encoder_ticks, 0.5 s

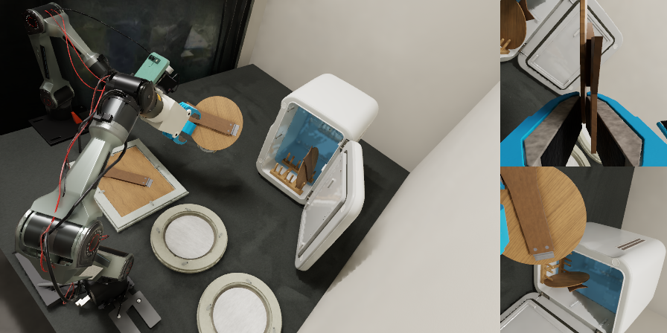R joints 32 64 -80 -5 66 63, 265 -134 323, 64 35 -69, 60 34 73, 62. L joints 22 85 -45 14 -36 80, 315 -76 252, 54 -84 -1, -59 -38 71, 3. Camera -44 -707 863, 52 50 -69, 83 -50 27
2414,2774,1135,1987,2802,2770,62,2299,3015,1536,2208,1637,2958,3

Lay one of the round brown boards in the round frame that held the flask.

2262,2910,1014,2103,2811,2526,62,2299,3015,1536,2208,1637,2958,0
